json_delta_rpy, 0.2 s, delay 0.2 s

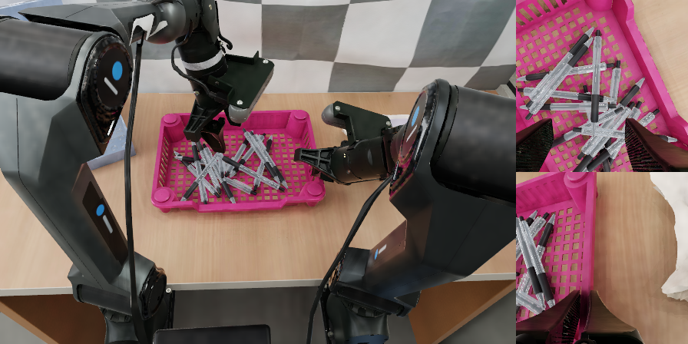R 239 -132 44, 50 34 -80, 4 -93 -37, 7. L 270 33 108, -6 -19 -98, -92 40 -3, 59. Camera -192 1 581, 62 -3 -78, -2 -100 2

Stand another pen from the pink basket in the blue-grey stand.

{"right": {"grip": 0.01}}
